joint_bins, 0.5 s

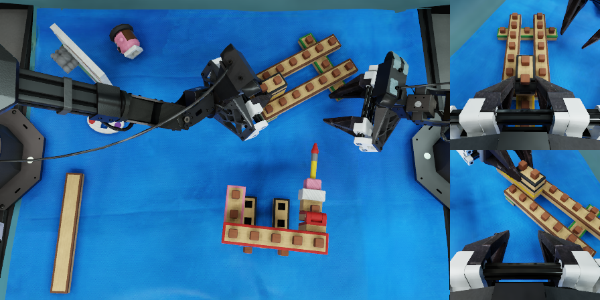R joints -21 -21 76 -14 -19 9, 87 -202 65, 21 77 -60, 96 -27 0, 47. L joints 5 23 21 -66 -24 50, 124 -65 67, 44 -74 -51, -86 -51 0, 30. Camera -163 15 770, 23 -1 -97, 0 -100 1

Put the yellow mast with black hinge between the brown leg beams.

128 128 128 128 128 128 192 124 125 133 134 130 121 0
